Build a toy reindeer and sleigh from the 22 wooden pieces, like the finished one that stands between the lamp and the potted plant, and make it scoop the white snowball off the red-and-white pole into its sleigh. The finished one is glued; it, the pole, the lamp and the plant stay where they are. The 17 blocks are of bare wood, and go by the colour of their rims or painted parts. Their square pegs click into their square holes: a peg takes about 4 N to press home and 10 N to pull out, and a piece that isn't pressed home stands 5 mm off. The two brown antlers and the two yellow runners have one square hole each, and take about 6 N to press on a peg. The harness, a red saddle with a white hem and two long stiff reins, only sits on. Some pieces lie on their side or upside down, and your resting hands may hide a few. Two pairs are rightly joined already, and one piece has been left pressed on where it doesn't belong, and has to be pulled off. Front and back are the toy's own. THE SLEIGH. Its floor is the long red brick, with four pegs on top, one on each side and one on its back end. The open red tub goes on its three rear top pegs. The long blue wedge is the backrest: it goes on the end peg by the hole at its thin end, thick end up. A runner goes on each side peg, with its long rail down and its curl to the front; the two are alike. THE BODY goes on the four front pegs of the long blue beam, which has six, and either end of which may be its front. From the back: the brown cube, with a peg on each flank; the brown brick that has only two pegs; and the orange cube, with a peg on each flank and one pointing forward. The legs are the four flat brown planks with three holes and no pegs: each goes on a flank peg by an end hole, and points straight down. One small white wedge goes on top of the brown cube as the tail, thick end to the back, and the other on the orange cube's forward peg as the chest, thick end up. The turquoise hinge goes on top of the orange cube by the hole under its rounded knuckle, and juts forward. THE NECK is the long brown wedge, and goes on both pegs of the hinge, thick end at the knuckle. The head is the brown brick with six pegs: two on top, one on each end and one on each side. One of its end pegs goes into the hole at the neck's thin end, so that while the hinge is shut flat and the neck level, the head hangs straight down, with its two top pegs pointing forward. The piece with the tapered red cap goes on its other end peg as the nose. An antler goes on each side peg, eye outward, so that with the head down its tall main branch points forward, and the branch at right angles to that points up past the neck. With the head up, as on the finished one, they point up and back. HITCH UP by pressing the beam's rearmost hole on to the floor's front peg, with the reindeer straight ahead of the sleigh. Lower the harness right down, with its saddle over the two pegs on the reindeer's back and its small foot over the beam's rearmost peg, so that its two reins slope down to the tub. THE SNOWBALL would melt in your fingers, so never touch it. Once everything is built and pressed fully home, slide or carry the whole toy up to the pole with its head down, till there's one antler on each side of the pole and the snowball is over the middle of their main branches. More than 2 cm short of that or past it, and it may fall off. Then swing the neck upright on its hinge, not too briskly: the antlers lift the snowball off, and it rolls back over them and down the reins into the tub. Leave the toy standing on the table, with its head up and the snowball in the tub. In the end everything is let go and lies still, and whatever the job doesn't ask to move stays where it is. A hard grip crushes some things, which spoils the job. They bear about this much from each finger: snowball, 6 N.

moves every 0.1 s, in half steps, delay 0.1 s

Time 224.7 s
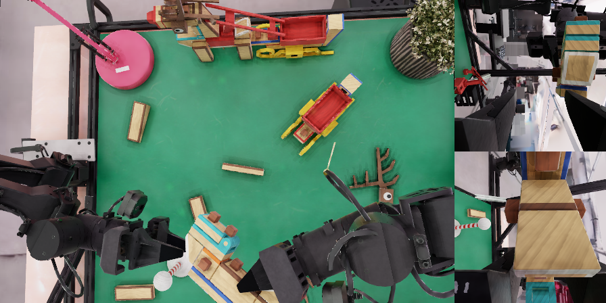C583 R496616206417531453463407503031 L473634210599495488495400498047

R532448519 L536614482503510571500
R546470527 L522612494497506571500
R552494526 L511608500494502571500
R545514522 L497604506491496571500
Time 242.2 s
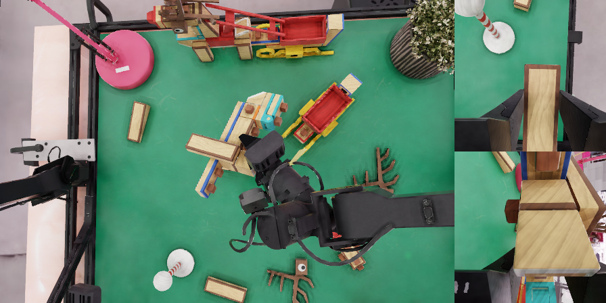C583 R491657256437549561485416552031 L427668165536593498498499400031

R485510469452508537490 L556380522503514473490
R486510468452508537490 L555382535507514471490
R486508468452508534490 L555384543510514471490
R487506466450508533490 L557392559517512472490
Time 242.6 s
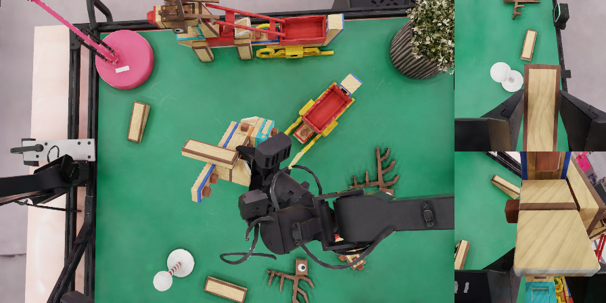C583 R488659250428550549509437577031 L438644170553585497488503401031

R489506468449508532490 L559400571526510472490
R489508468449508532490 L565420585540510474490
R489506468449508529490 L570436595549508477490
R490506466447508527490 L576472603562506486490
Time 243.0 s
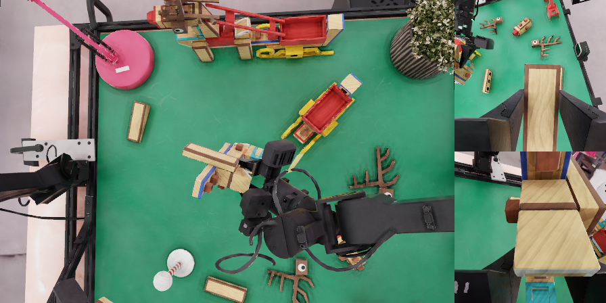C583 R486661244421549537525470592031 L451627185567573508483526405031

R490504464446508526490 L576496606569504496490
R492502462444508525490 L570524606572502507490
R493502463444508522490 L565538607573500513490
R493502466446508520490 L549564592561498516490
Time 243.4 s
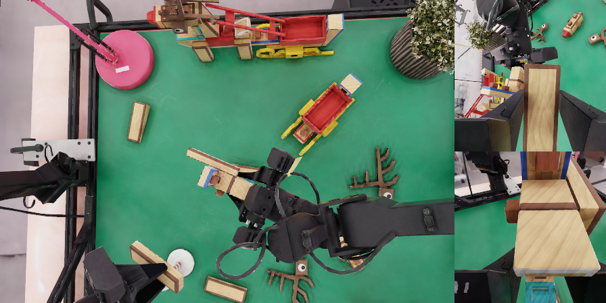C583 R485662238415546525533511594031 L466628208569561538480567428031

R493502466446508520490 L535584579552496518490
R496500469450506516490 L525592556527498512490
R498500473455506513490 L521586542510500504490
R498496476466504510490 L520564535
